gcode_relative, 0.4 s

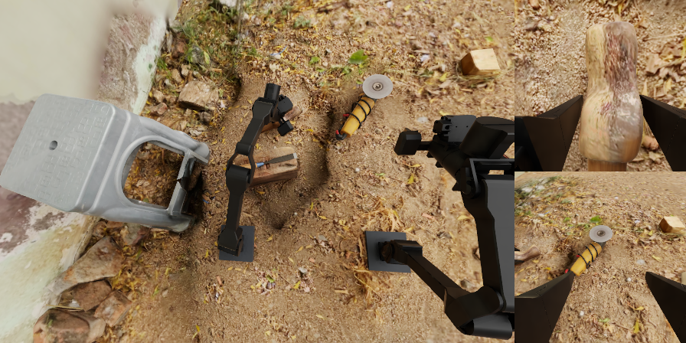R 354 -298 329, 78 -2 -63, -2 -100 2, 86. L 562 109 54, 36 -27 -89, -83 -54 -17, 61. Camera 98 76 909, 23 15 -96, 4 -99 -15

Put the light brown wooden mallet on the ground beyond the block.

T2 G91 G1 X-3.3 Y0.3 Z-0.2 A0.1 B-0.1 C-0.3 S21.1
